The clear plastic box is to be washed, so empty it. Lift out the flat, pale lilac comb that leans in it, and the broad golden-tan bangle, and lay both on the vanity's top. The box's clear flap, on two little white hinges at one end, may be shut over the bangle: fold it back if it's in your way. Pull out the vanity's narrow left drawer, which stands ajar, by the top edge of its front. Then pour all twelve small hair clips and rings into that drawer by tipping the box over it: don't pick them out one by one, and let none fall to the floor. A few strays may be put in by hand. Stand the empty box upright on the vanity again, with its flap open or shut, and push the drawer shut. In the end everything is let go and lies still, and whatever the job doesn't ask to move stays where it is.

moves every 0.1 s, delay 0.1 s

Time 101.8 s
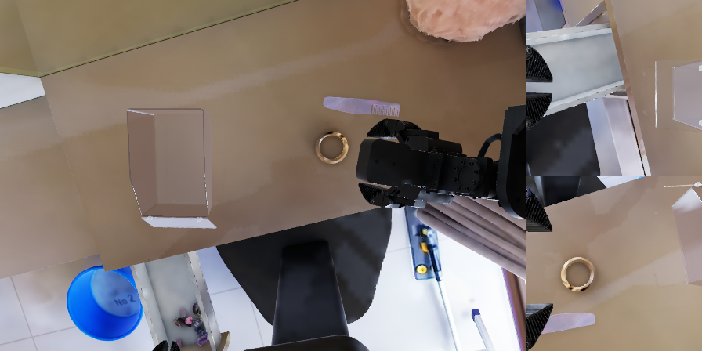C599 R525677229460592498515509598071e619576220 L439695138503582557600499497010e389578111

L506508461490501501500
L504505474493501500500
L504506474493500500490
L504510468491501501490
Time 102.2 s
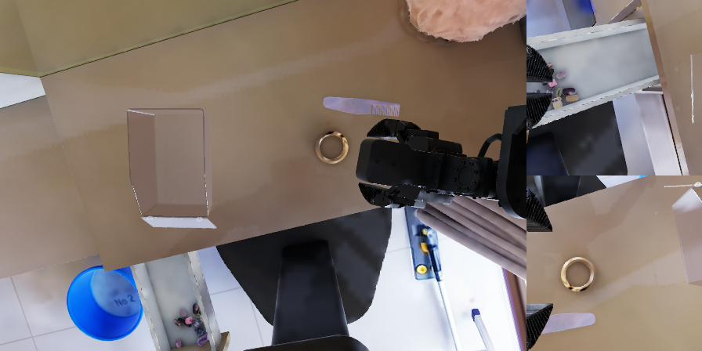C599 R525677229460592498515509598071e619576220 L440698125502589546600500496005e391577109

L506511464490501501495
L504507477494500500500
L504509484495500500500
L503513485495500500500
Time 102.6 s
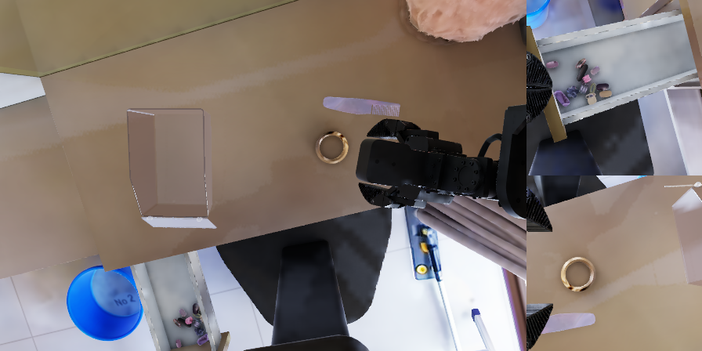C599 R525677229460592498515509598071e619576220 L442701115502593538600500495000e393577107

L503514489496500500500
L502512491496500501500
L502509493497500500500
L502507495
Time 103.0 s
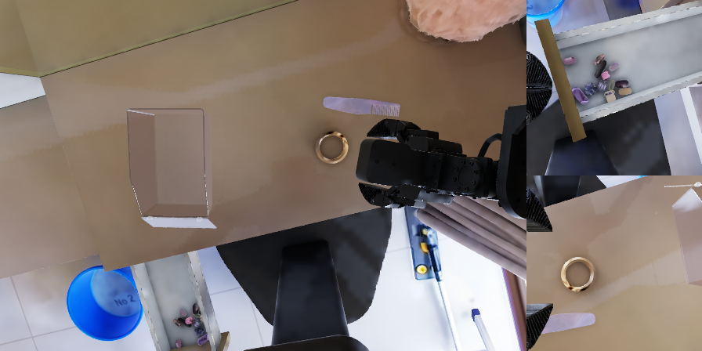C599 R525677229460592498515509598071e619576220 L443706111502595532600500495000e395578106

L500507495498500500500
L501506495
L502506496498500500500
L502506495
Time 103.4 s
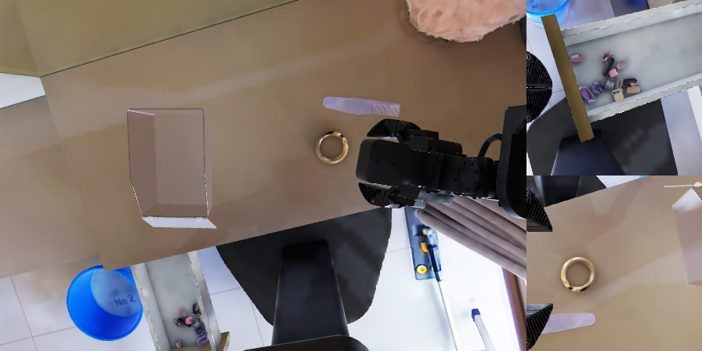C599 R525677229460592498515509598071e619576220 L444708109502596530600500494000e396579105

L501504498
L500502499
hold
hold
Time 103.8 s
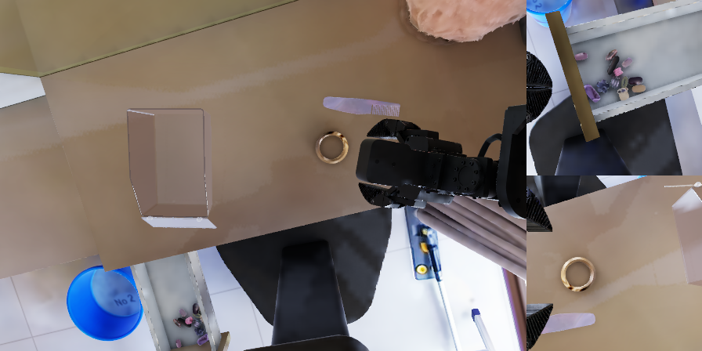C599 R525677229460592498515509598071e619576220 L444709108502596529600500494000e398581104

hold
L501513501503499500500
L501526501506499500500
L498533506510500500500
L494535511513500500500
L493523509508500501500
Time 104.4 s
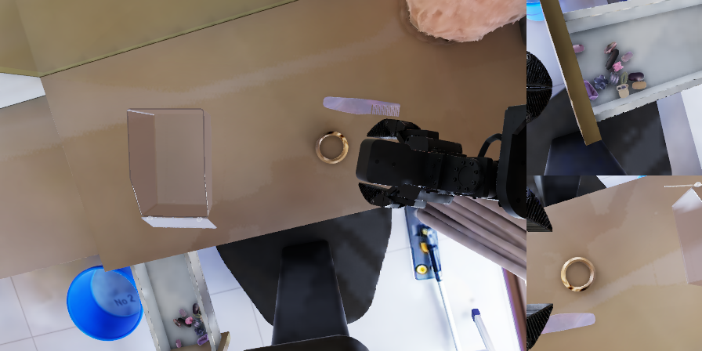C599 R525677229460592498515509598071e619576220 L445721109503591541600499495000e408588101

L491509518506500502500
L490501532507500500500
L492500530507499500500
L488500542508499500500
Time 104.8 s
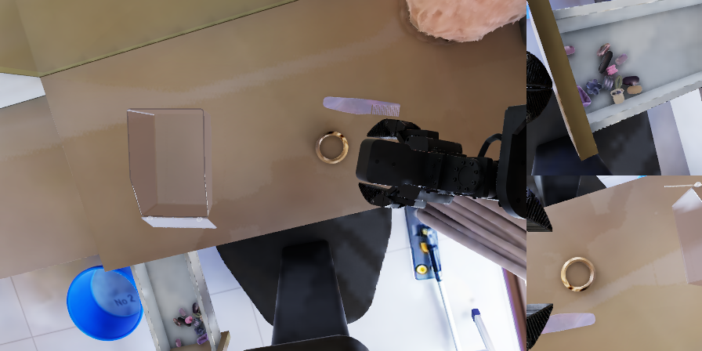C599 R525677229460592498515509598071e619576220 L443724112503590544600499493000e412593100

L486499550508498500500
L485499556508498501500
L488499544507499501500
L488498543507499500500
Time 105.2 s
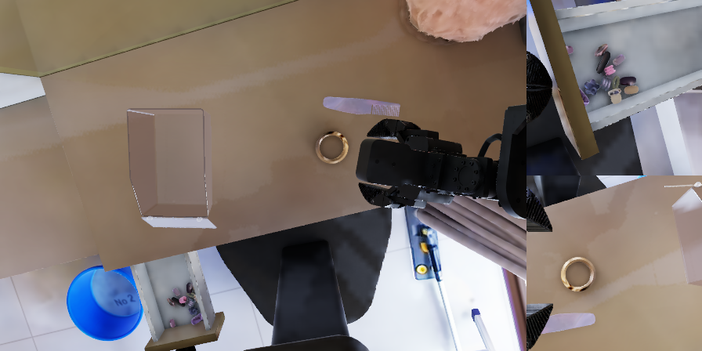C599 R525677229460592498515509598071e619576220 L440724124503587549600500494000e408593102

L487498545507499500500
L485498553508499501500
L487498545507499501500
L487498543507499500500
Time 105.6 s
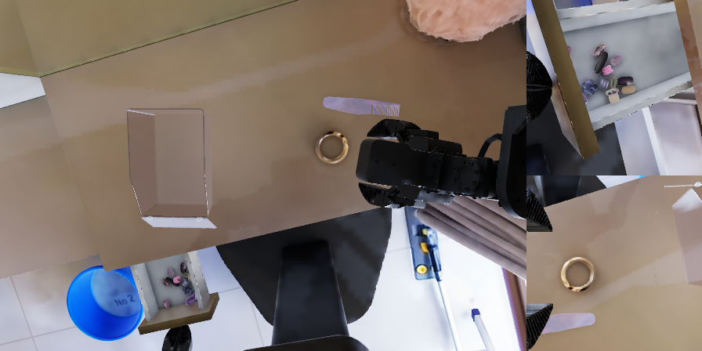C599 R525677229460592498515509598071e619576220 L436724138504584554600500494000e405594105

L487498545507499500500
L485497552507499501500
L487496544507498501500
L487496543507499501500
